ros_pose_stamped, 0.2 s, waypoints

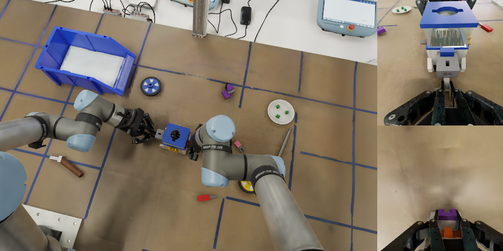R 473 -89 35, 1 26 -97, -100 5 0, 35. L 483 63 22, -5 -71 -70, -100 7 0, 12. Camera 256 -122 972, 30 7 -95, 22 -98 0
right_pose: {position: {x: 0.4733, y: -0.0887, z: 0.0355}, orientation: {x: -0.682, y: 0.719, z: 0.090, w: 0.095}}
right_gripper: {position: 0.0354}
left_pose: {position: {x: 0.4834, y: 0.0629, z: 0.0220}, orientation: {x: 0.629, y: -0.674, z: 0.264, w: 0.283}}
left_gripper: {position: 0.0125}

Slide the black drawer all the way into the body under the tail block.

right_pose: {position: {x: 0.4731, y: -0.0887, z: 0.0354}, orientation: {x: -0.682, y: 0.719, z: 0.090, w: 0.094}}
right_gripper: {position: 0.0090}
left_pose: {position: {x: 0.4841, y: 0.0600, z: 0.0227}, orientation: {x: 0.629, y: -0.674, z: 0.265, w: 0.282}}
left_gripper: {position: 0.0000}
